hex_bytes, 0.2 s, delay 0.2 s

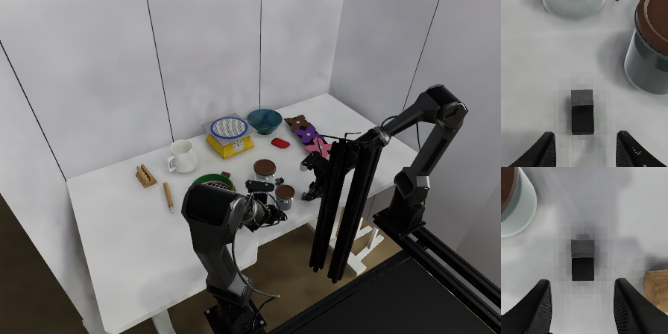R 202 800 796, -33 91 25, 59 -1 80, 36. L 34 808 719, 11 72 68, 99 0 -16, 35. Camera 848, 0 66 75, 100 0 0

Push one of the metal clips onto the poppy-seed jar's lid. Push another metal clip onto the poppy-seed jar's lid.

7FF808843800800800A467E97FB8488038017FFA92
